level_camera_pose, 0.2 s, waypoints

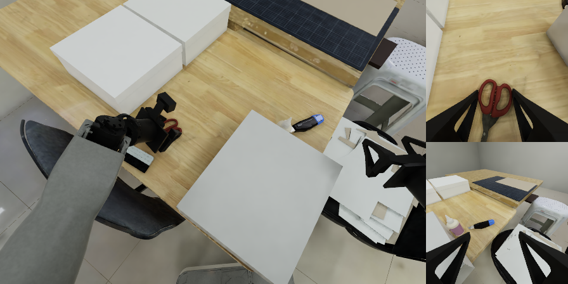R 407 403 200, -8 36 93, 100 0 9, 89. L -79 564 306, 51 71 49, 69 1 -73, 64. Camera 578, 7 90 42, 100 -8 0
R602601300492536593600500509089 L480641327551571549569501427064

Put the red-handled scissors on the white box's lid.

L480642326551571549569500427022
